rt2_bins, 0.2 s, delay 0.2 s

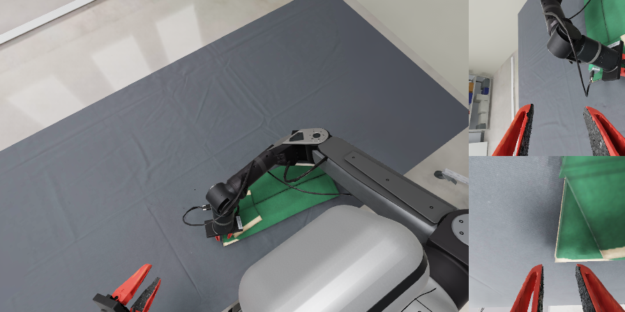R 268 74 39, -27 22 -94, -41 -91 -9, 25. L 271 223 385, 38 -77 -51, -65 17 -75, 39. Camera 218 67 926, 27 -19 -94, -58 -82 0

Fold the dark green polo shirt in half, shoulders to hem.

0 128 128 126 128 128 128 194 128 128 128 128 128 128 150
